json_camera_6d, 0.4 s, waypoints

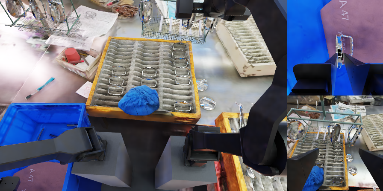R 181 -247 470, 5 -27 96, 100 5 -3, 86. L -498 409 583, -36 49 79, 93 19 31, 11. Camera 737, 1 -54 -84
{"right": {"position": [0.181, -0.247, 0.470], "rotation": [0.041, -0.963, -0.267, 0.998, 0.052, -0.034], "gripper": 0.086}, "left": {"position": [-0.498, 0.409, 0.583], "rotation": [0.001, -0.850, 0.527, 0.933, 0.190, 0.305], "gripper": 0.011}}

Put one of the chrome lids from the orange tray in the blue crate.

{"right": {"position": [0.181, -0.247, 0.470], "rotation": [0.042, -0.962, -0.268, 0.998, 0.053, -0.034], "gripper": 0.086}, "left": {"position": [-0.496, 0.417, 0.583], "rotation": [-0.016, -0.849, 0.528, 0.931, 0.179, 0.317], "gripper": 0.004}}
